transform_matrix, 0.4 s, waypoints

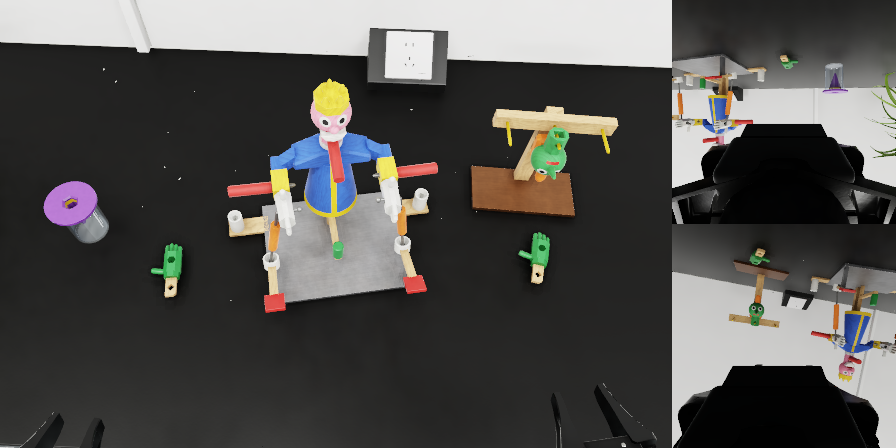R 259 -273 208, 97 6 -23, -9 98 -15, 40. L 248 263 182, 94 -14 -31, 15 99 0, 39. Camera 135 -4 824, 49 -2 -87, -3 -100 1
right matrix: -0.214 -0.092 0.972 0.259 -0.169 0.984 0.056 -0.273 -0.962 -0.152 -0.226 0.208; gripper: 0.040
left matrix: -0.311 0.148 0.939 0.248 0.043 0.989 -0.142 0.263 -0.949 -0.004 -0.314 0.182; gripper: 0.039

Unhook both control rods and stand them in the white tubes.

right matrix: -0.090 -0.321 0.943 0.389 -0.263 0.921 0.289 -0.215 -0.961 -0.222 -0.167 0.217; gripper: 0.038
left matrix: -0.177 0.297 0.938 0.368 0.110 0.954 -0.281 0.176 -0.978 0.053 -0.201 0.206; gripper: 0.038
